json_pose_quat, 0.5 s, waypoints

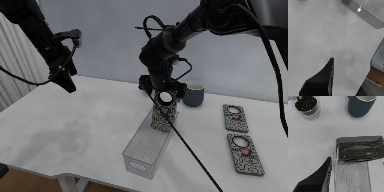R 427 -11 149, 50 -8 -86, -17 -99 -1, 98. L 308 250 234, 18 -31 -93, -88 -48 -1, 97. Camera -158 -91 516, 82 21 -54, 25 -97 0
{"right": {"position": [0.427, -0.011, 0.149], "rotation": [0.017, 0.962, -0.083, 0.260], "gripper": 0.098}, "left": {"position": [0.308, 0.250, 0.234], "rotation": [0.091, 0.845, -0.501, 0.160], "gripper": 0.097}}

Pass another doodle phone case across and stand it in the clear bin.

{"right": {"position": [0.419, -0.057, 0.217], "rotation": [0.048, 0.972, -0.070, 0.221]}, "left": {"position": [0.330, 0.160, 0.251], "rotation": [0.200, 0.961, -0.166, 0.092], "gripper": 0.098}}
